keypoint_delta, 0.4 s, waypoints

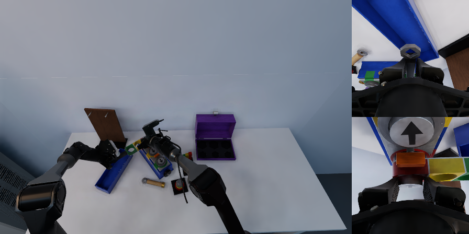R -163 799 560, -49 63 60, -79 -3 -61, 36. L -313 815 447, 40 86 31, -61 0 79, 18. Camera 916, 0 74 67, 100 0 0

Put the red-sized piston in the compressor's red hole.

R500499499513501509489499491 L500500500511500486489500514
